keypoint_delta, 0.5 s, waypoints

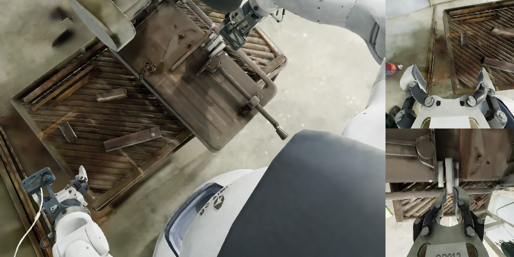R 96 1013 518, -54 83 -13, -67 -33 66, 13. L -351 987 88, -45 59 67, 84 3 54, 126. Camera 1112, 0 98 22, 100 0 0

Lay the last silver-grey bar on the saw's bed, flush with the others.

R490508509508500494525513477
